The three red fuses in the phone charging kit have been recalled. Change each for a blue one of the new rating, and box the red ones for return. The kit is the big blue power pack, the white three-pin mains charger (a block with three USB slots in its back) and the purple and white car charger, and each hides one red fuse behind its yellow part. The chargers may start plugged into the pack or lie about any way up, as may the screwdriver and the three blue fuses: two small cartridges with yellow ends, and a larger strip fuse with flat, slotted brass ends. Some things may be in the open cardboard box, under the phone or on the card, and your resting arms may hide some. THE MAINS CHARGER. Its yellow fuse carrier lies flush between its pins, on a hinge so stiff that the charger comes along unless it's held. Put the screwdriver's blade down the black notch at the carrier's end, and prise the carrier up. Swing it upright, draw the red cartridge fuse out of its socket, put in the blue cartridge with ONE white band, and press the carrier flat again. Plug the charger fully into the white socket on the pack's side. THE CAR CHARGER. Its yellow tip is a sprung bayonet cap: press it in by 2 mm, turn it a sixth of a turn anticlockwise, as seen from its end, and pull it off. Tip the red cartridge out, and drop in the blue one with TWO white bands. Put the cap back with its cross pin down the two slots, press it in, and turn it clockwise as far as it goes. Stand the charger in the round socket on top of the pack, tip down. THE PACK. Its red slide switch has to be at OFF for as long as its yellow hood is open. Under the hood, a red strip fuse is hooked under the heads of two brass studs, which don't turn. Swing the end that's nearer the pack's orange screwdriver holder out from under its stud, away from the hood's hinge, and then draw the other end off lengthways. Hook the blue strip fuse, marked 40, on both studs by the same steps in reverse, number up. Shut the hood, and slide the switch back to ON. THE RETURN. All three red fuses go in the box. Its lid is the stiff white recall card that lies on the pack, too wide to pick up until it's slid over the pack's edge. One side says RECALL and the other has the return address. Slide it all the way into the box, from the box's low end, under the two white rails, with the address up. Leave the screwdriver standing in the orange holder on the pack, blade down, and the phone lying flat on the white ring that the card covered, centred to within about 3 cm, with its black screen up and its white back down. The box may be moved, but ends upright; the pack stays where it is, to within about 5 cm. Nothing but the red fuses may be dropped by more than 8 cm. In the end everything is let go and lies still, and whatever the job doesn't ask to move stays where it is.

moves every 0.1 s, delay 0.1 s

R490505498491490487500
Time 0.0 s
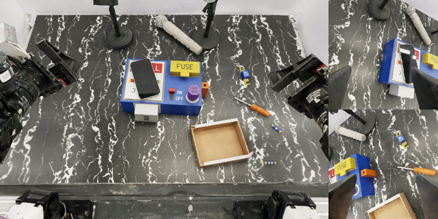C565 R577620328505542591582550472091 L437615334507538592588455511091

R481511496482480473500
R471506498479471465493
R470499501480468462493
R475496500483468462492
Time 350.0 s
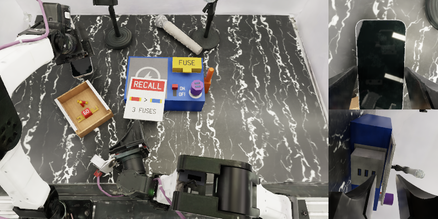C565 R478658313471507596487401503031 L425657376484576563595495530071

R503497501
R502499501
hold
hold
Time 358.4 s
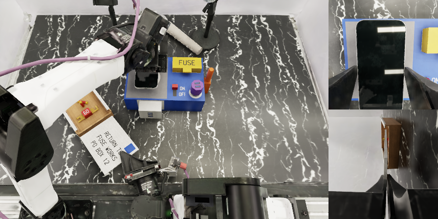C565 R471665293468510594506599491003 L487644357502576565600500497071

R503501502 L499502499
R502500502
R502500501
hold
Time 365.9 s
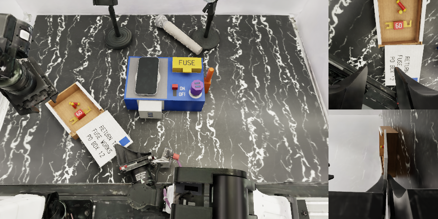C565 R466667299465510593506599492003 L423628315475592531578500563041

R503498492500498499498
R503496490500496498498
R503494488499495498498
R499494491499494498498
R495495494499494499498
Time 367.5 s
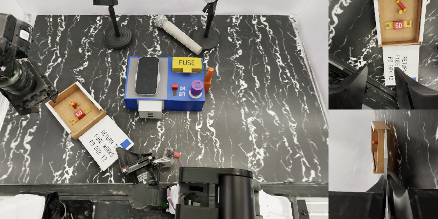C565 R466669297461513591514599491003 L423628315475592531578500563041

R500492500500501504498
R501497501
hold
R502501501
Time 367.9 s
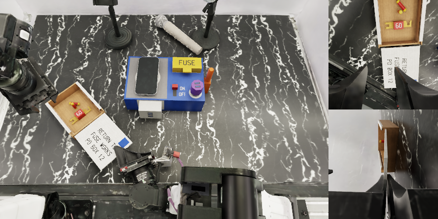C565 R466666297460512591510599492003 L423628315475592531578500563041

R502501501
R501501501
R502501501
R502502501
R502502501
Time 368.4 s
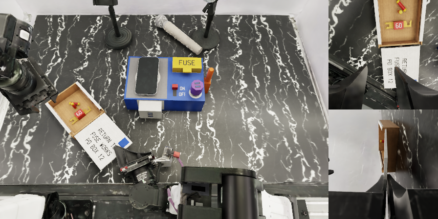C565 R466666297461512591509599491003 L423628315475592531578500563041

R502502501
R501502500
R501502500
hold
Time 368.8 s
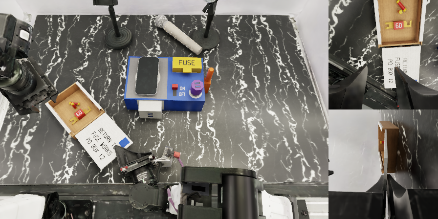C565 R466666297461512591510599491003 L423628315475592531578500563041

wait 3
R499499500501499501498
R498498499501499502498
R497498500
R496499500
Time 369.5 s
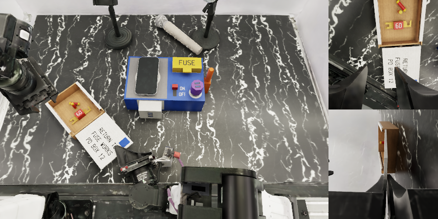C565 R466666297461511592509599491003 L423628315475592531578500563041

R496500501
R494501501
R493500502
R491500503
R490501504501498501498
R490503505
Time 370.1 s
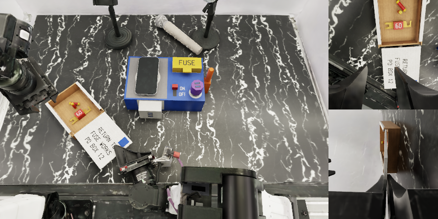C565 R465665298461511592508599491003 L423628315475591531578500563041

R492507504
R493512503
R494514501
R494513501
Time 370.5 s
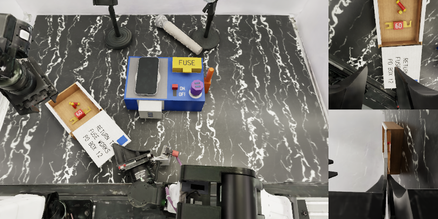C565 R465665299462510592506600492003 L423628315475591531578500563041

R495512501501498498498
R495512501501498498498
R495512501501498497498
R495512501501498497498
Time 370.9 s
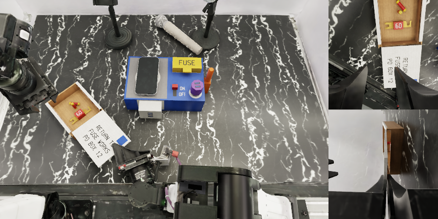C565 R464665299461509592504600492003 L423628315475591531578500563041

R496511500500498497498
R498510500500498496498
R499509499500498496498
R500509499500498496498
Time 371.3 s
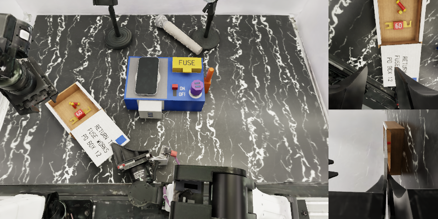C565 R463665299461508592504600493003 L423628315475591531578500563041

R500509498500498496498
R500508498499499496498
R500508498499499496498
R500507498499499496498
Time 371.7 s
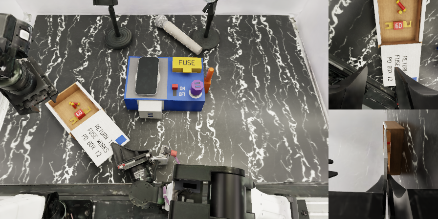C565 R463666299461507592504600494003 L423628315475591531578500563041

R500506499499499497498
R500506498499499497498
R500505498
R500504499
R500504499
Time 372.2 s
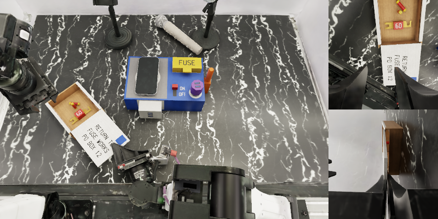C565 R463666299461508592505600493003 L423628315475591531578500563041

R500503499
R500503499
R500503499
R500502499
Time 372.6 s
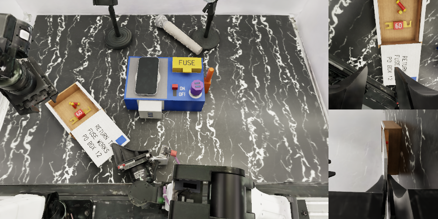C565 R463667299461508592505600493004 L423628315475591531578500563041

R500501497
R500500496
R499499495
R500498496
R500498496
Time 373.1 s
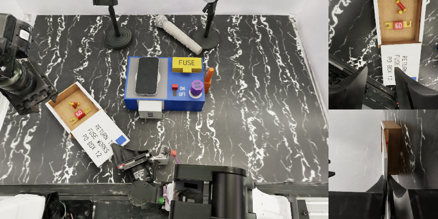C565 R463666299461509592506600493004 L423628315475591531578500563041

R500498496
R500499498
R500500499
R500502499
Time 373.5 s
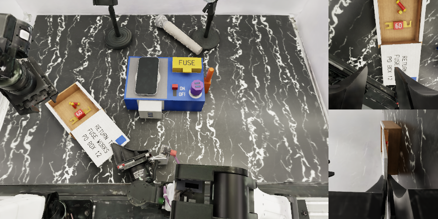C565 R463666299461509592506600492004 L423628315475591531578500563041

R501503500
R501505500
R501506500
R501506500
R501506500
R501506499
R500505499
R500505499
R501505500
R501505500
R500505499
R500504499
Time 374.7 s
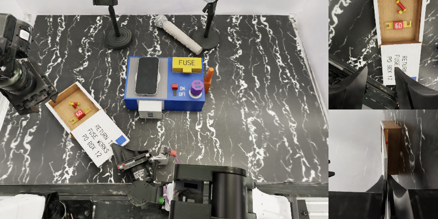C565 R463667299461509592505600493004 L423628315475591531578500563041

R500504499
R501504500
R501500499
R501497498
R501492497
R501489496
R501487496
R502486496
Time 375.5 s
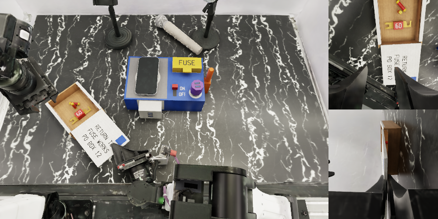C565 R463666299461510592507599492004 L423628315475591531578500563041

R502487496
R502488495
R502488496
R502488496
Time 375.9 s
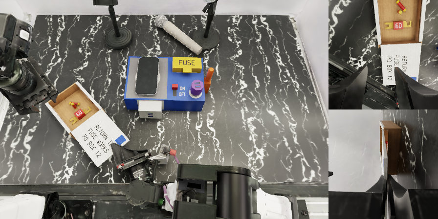C565 R463666299461510592508599492004 L423628315475592531578500563041

R502488496
R502488496
R502489496501500503498
R501487499502501504498
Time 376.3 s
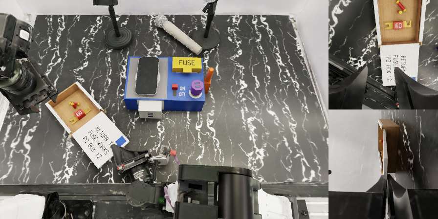C565 R464666298460512591510599492003 L423628315475592531578500563041

R501488500502502504498
R500489501501502504498
R500490501501501504498
R499490502501501504498
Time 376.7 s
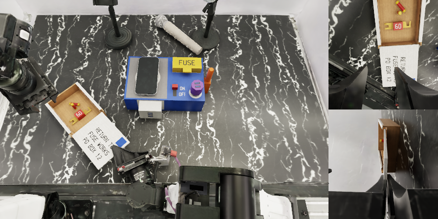C565 R464666297460511591511599492003 L423628315475591531578500563041

R500491502501501504498
R499491502501501504498
R500492502500501504498
R500492502500501504498
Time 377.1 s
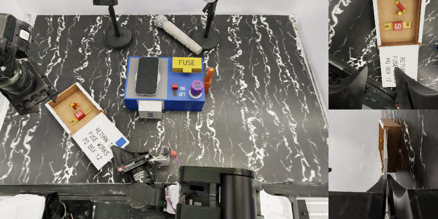C565 R464666297460511591511599493003 L423628315475591531578500563041

R500493502500501504498
R500493502500501504498
R500493502500501504498
R500494502500501504498
R500495502500501503498
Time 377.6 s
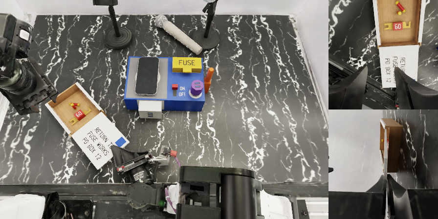C565 R464665297460510591510599493003 L423628315475592531578500563041

R500497502
R500499502
hold
hold
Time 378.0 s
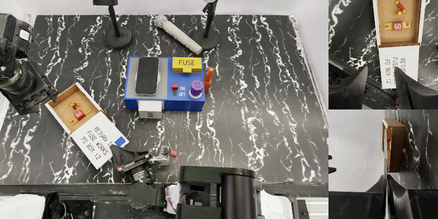C565 R463664297460509591508599493003 L423628315475592531578500563041

hold
R500501502
R500502503
R499504502
R499506501
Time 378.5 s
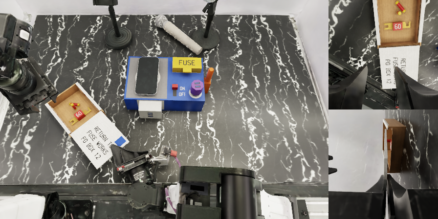C565 R464664298460509591507599493003 L423628315475592531578500563041

R499509502
R499512502
R499515502
R499518502
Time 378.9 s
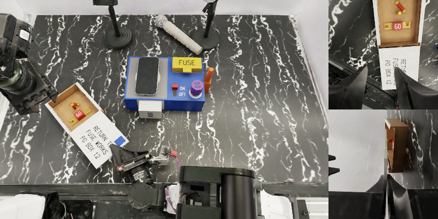C565 R463663298459508591505600493003 L423628315475592531578500563041

R499519502
R498518503
R498515503
R497513502
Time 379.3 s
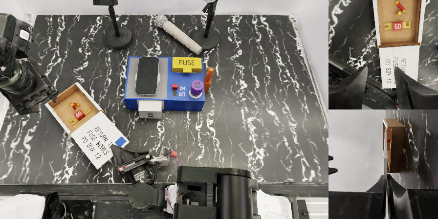C565 R464665298460508591506600493003 L423628315475592531578500563041

R498513502
R498513503
R498513502
R499512502
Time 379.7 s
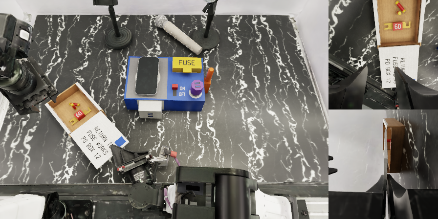C565 R463666298460508591506600493003 L423628315475592531578500563041

R499507501
R499503500
R499502500
R499502499
